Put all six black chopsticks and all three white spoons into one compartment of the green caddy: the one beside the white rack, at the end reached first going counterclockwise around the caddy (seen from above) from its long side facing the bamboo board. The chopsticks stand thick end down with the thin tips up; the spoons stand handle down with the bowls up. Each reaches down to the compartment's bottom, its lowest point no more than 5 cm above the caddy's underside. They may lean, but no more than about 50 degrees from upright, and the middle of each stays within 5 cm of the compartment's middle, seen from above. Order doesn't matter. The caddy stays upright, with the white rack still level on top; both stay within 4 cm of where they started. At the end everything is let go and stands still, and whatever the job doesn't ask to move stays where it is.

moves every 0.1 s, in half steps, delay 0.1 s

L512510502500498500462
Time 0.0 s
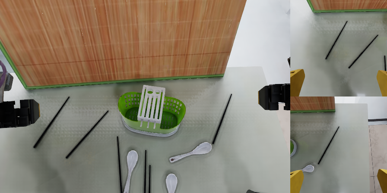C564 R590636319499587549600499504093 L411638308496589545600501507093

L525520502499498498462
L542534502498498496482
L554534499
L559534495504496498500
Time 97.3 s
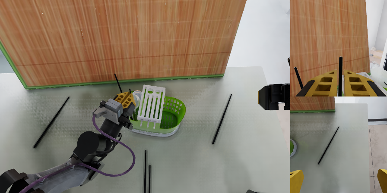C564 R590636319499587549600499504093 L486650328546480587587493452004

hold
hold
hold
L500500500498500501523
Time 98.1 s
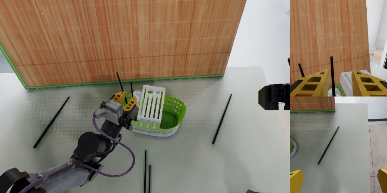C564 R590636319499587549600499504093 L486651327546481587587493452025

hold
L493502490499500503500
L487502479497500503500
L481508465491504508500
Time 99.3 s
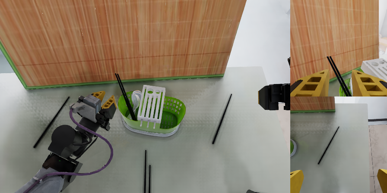C564 R590636319499587549600499504093 L469651329546498589589497454025

L444498526467508519500
L439508520462506518500
L437512516460506519500
L439520511459504522500
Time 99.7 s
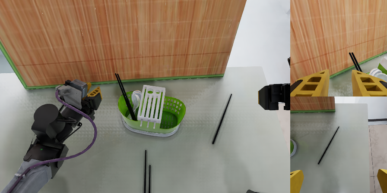C564 R590636319499587549600499504093 L457652336543516589590497457025

L442528507459504522500
L445546504457504522500
L447560503456504523500
L451564497456504523500
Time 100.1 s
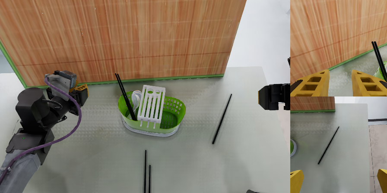C564 R590636319499587549600499504093 L446656339538536585592499460025

L453558496457504522500
L452556494461506521500
L451556493461506521500
L450558491461504521500
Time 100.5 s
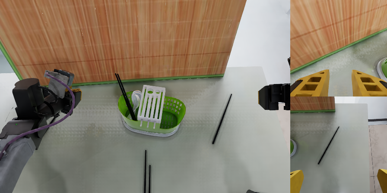C564 R590636319499587549600499504093 L437667340532557576592501461025

L452556490463506520500
L446556490463504520500
L441558490461502521500
L440558493462500518500
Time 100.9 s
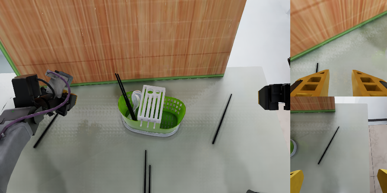C564 R590636319499587549600499504093 L430677340527573563591502459025

L442556492462500518500
L440556491461500516500
L440554491461500516500
L443552489462500514500
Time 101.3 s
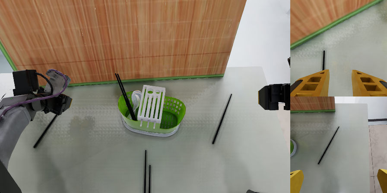C564 R590636319499587549600499504093 L422688341521584550591502459025

L451546486466502512500
L459536485470502511500
L471520484477502508500
L474514485481500506500
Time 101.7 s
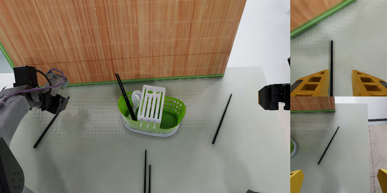C564 R590636319499587549600499504093 L415696341516591538591501458025

L477512486483500505500
L475514487483500505500
L477514486483500505500
L477512486483500505500
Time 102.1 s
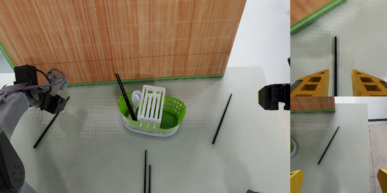C564 R590636319499587549600499504093 L413699341514593534590502457025

L477510488483500505500
L477510488484500504500
L481510486484498503500
L485504485486498502500
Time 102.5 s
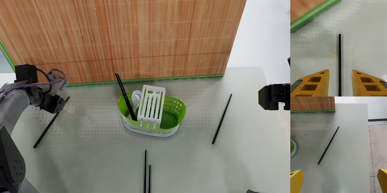C564 R590636319499587549600499504093 L411701342512595530590503457025

L487500486487498501500
L489496485489498500500
L492496486489500500500
L492496486489500500500
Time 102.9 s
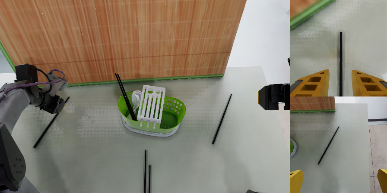C564 R590636319499587549600499504093 L410702341511595529590503457025

L492496486491498499500
L492498486491498499500
L496502484491500499500
L500502489
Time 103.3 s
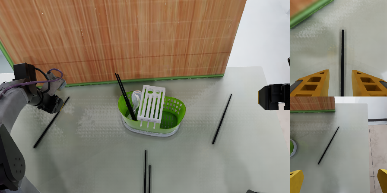C564 R590636319499587549600499504093 L409701341511596527591502458025

L502502495
hold
hold
hold
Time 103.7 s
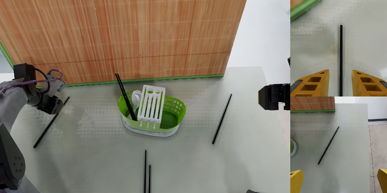C564 R590636319499587549600499504093 L409701339511596524590500457025

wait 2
L501514506504500500500
L502528510
L502530506
L505538502
L506538499
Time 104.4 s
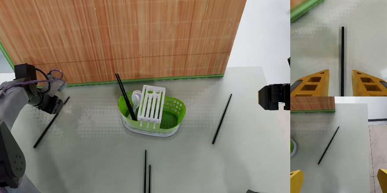C564 R590636319499587549600499504093 L409703340511596525590501457025

L507540497
L507538497
L507530497
L506528499
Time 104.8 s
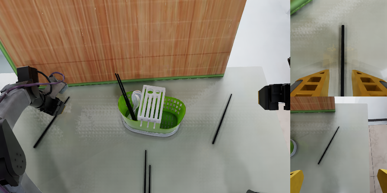C564 R590636319499587549600499504093 L409707340511596524590501457025

L506530499500498500500
L507534497
L508534492
L508526492
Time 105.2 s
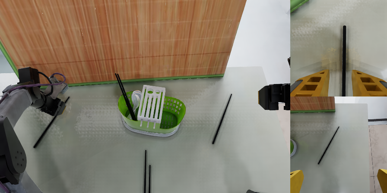C564 R590636319499587549600499504093 L409709341511596524590501457025

L507520495
L507518497
L507518495
L508516494
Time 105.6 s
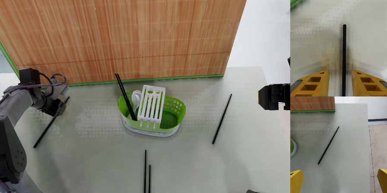C564 R590636319499587549600499504093 L409710341510596524590501457025

L508516494
L507512495
L506506499
L505502502
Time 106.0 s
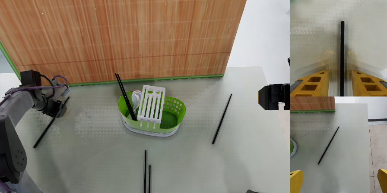C564 R590636319499587549600499504093 L409712340511596524590501457025

L504502500
L504502498
L503502497
L503502497
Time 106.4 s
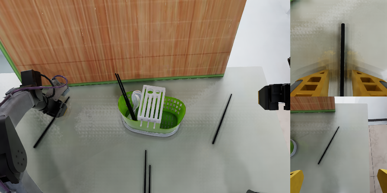C564 R590636319499587549600499504093 L409712340510596525591501458025

L503502497499502498474
L503502497499502498474
L500502496498500501492
L498502496
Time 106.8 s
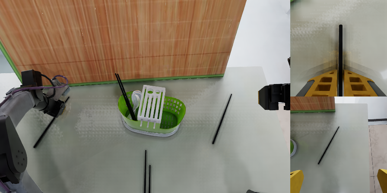C564 R590636319499587549600499504093 L410712340511596525591501458004

L498502496
L498502496
L498502496
L498502496
L498502496
L498502496
L506476493500502496496
L511448491502502490496
L526414495517502484496
L543380504533502475496
L558356508546502470496
L566352511553502467496
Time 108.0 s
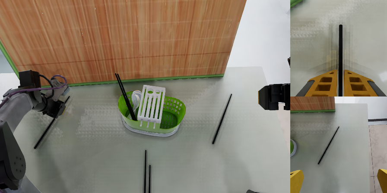C564 R590636319499587549600499504093 L413705339515594530590499457004

L573360513555502466496
L579368512555504466496
L584364514557504465496
L585356516559504466496
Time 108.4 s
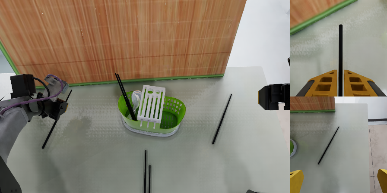C564 R590636319499587549600499504093 L422691336527584548590495457004

L585348516561504465496
L585342516563504464496
L584334514562506463496
L560366514548506471496
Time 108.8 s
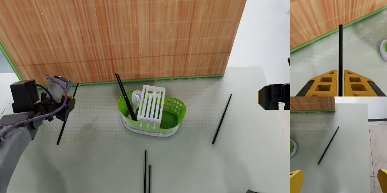C564 R590636319499587549600499504093 L435676336537567564589493456004

L559360512548506471496
L563352506550506470496
L580334499556508468496
L558352499548508475496
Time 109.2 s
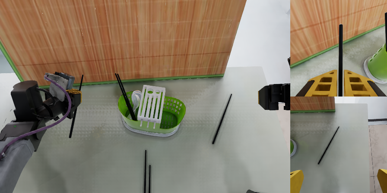C564 R590636319499587549600499504093 L444663336545551574588489454004

L556344498552508474496
L557340495551506472496
L547362493544506477496
L549354488547506478496
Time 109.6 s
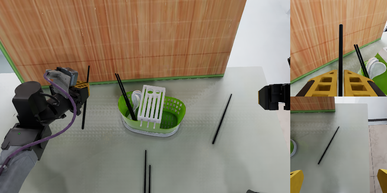C564 R590636319499587549600499504093 L454649336553533578585487448004

L548352484549502477496
L555356481549504477496
L552360480547502478496
L535374485543496479496
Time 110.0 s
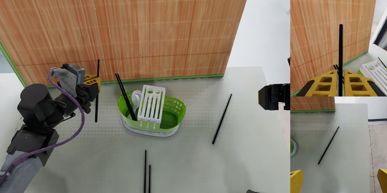C564 R590636319499587549600499504093 L465638334560518578580487442004

L525384487541494478496
L523392488539492479496
L523398488537492480496
L529410486534492479496
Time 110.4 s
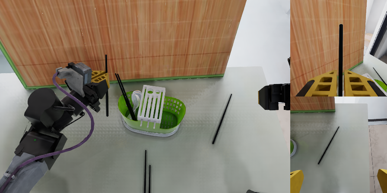C564 R590636319499587549600499504093 L472630333561506579579487440004

L530420489533490480496
L515432494525490483496
L510444498522490484496
L506452499520490485496
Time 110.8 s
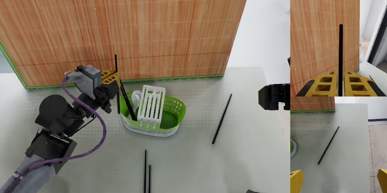C564 R590636319499587549600499504093 L479627331561497580579487440004

L512460497518492486496
L509460496517494488496
L503456497517492488496
L500454496517494488496
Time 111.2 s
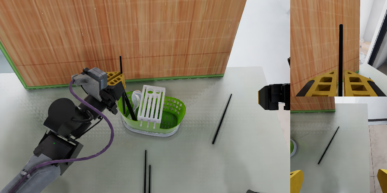C564 R590636319499587549600499504093 L482628331559496580579487441004

L501458497517494488496
L501464497515494489496
L501462497515494489496
L497456497515494489496
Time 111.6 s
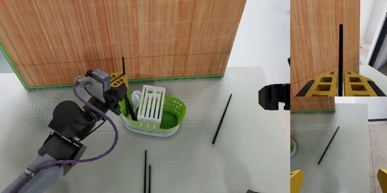C564 R590636319499587549600499504093 L484630331558495581580486441004

L493450499515496489496
L490450498515496489496
L492450497516496491496
L490450498516496491496
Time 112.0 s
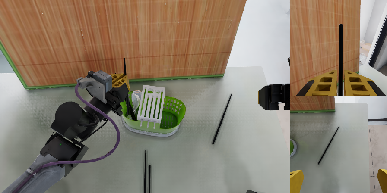C564 R590636319499587549600499504093 L484630331558494581580486442004

L492452497516496491496
L492456497514498492496
L494464496510498493496
L497472497507500495496
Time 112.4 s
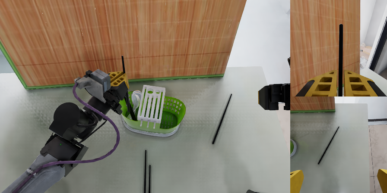C564 R590636319499587549600499504093 L484627331557490582581486442004

L497478497
L497480497
L497482497
L498482496
L498482496
L499484498
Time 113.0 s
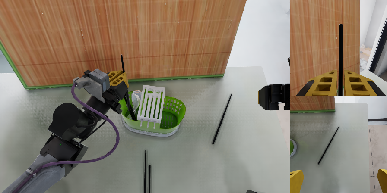C564 R590636319499587549600499504093 L484626331556488582581486442004

L499492498
hold
L500506500
L500506500
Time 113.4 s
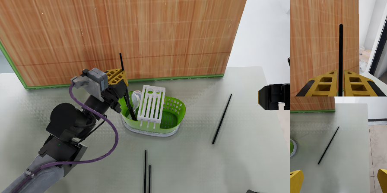C564 R590636319499587549600499504093 L483623331556486581580486442004

L501506502
L502506499
L502506499
L502506499
L500506500
L500506500
L502514499502500499496
L501522497506500498496
L499540498509500496496
L497560499509500496496
L501578502506500498496
L503584503
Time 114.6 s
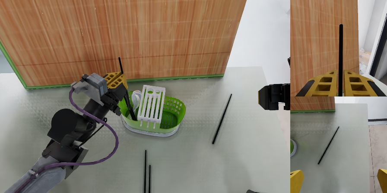C564 R590636319499587549600499504093 L483627330556482581580487442004

L503590503
L502594504502500499496
L501592502500500500496
L500584500499500503496
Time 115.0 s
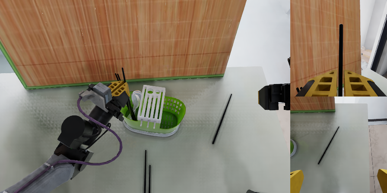C564 R590636319499587549600499504093 L484641331556484581580487442004

L498560496
L498550496
L498550496500500500496
L498554496
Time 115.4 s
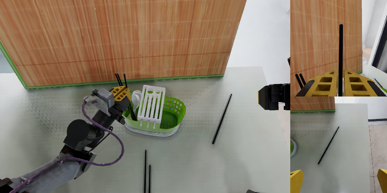C564 R590636319499587549600499504093 L484648331556484581580486442004

L498552496
L496546495
L496544495497500503496
L498544494
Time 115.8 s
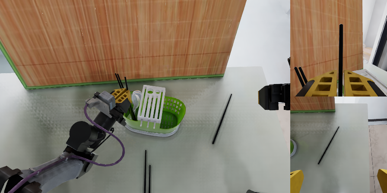C564 R590636319499587549600499504093 L484652331556484581580487442004

L498548494495500504496
L498552494495500504496
L498548494495500504496
L498540494495500504496
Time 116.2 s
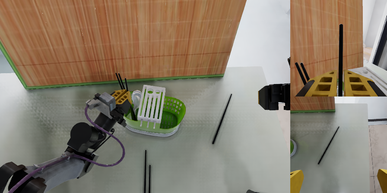C564 R590636319499587549600499504093 L484654331556484581580486442004

L498536494495500504496
L496534495
L496534495
L497532493
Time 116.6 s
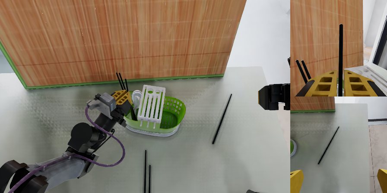C564 R590636319499587549600499504093 L484655331556484581580486442004

L498528494
L498516496
L499504498
L500502500
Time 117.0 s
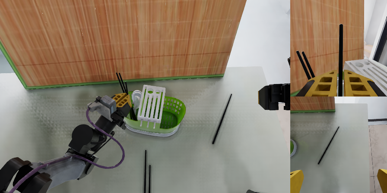C564 R590636319499587549600499504093 L484659331556487582580486442004

hold
hold
hold
hold
